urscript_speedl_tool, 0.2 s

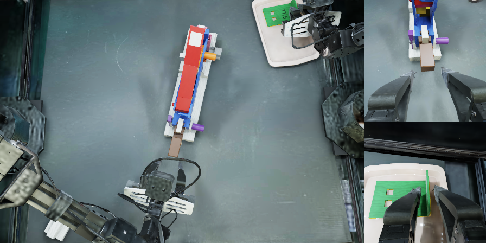R 317 846 544, -18 49 86, 98 -1 21, 15. L -34 783 93, 22 48 85, 97 -2 -24, 35. Camera 874, -1 97 24, 100 1 0

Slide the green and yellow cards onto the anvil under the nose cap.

speedl(in_tool([-0.004, 0.001, 0.001, 0.00, 0.00, 0.00]), a=5) # right
rq_move(193) # right
speedl(in_tool([0.000, 0.000, 0.000, 0.00, 0.00, 0.00]), a=5) # left
rq_move(109) # left
